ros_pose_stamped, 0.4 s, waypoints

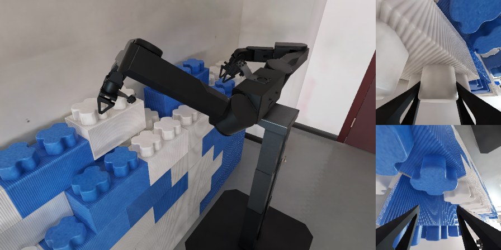R 339 -374 1033, 40 38 -83, -70 71 -1, 67. L 504 371 1132, 36 36 -86, -69 73 1, 55. Camera -274 885 1640, 47 -68 -56, -82 -57 0
right_pose: {position: {x: 0.3392, y: -0.3742, z: 1.0326}, orientation: {x: -0.363, y: 0.886, z: 0.106, w: 0.268}}
right_gripper: {position: 0.0666}
left_pose: {position: {x: 0.5040, y: 0.3709, z: 1.1324}, orientation: {x: -0.354, y: 0.897, z: 0.103, w: 0.243}}
left_gripper: {position: 0.0551}

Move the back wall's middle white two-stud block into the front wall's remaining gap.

right_pose: {position: {x: 0.3393, y: -0.3750, z: 1.0325}, orientation: {x: -0.365, y: 0.885, z: 0.108, w: 0.267}}
right_gripper: {position: 0.0683}
left_pose: {position: {x: 0.5084, y: 0.3715, z: 1.1584}, orientation: {x: -0.357, y: 0.890, z: 0.097, w: 0.266}}
left_gripper: {position: 0.0396}
